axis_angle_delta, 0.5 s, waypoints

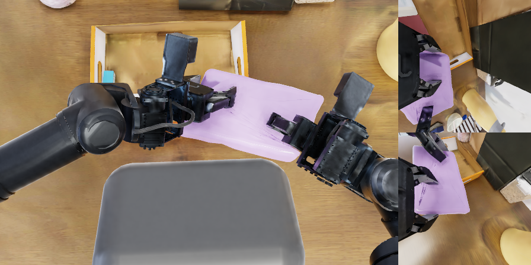R 288 -184 139, 35 19 -92, -44 -83 -34, 78. L 379 -45 143, 45 -53 -72, -43 -83 35, 74. Camera 85 -6 1082, 21 -1 -98, -2 -100 0

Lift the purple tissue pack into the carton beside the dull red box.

right position: 4.5 4.5 0.4; rotation: 0.25 -0.14 0.96 4.7; gripper: 7.6
left position: 2.8 4.1 0.1; rotation: -0.20 0.07 0.98 3.6; gripper: 7.3
